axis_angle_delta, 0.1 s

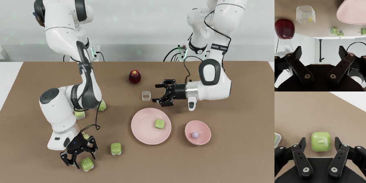R 801 -255 51, 38 24 -89, 51 -86 -1, 68. L 489 50 113, -22 -89 -39, 97 -24 0, 88. Camera 1042 -65 880, -59 3 -81, 3 100 2

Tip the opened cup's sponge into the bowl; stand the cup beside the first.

right position: 0.2 -0.1 -0.4; rotation: 0.00 -0.72 0.70 2.0; gripper: 6.8
left position: 0.0 0.0 0.0; gripper: 8.7
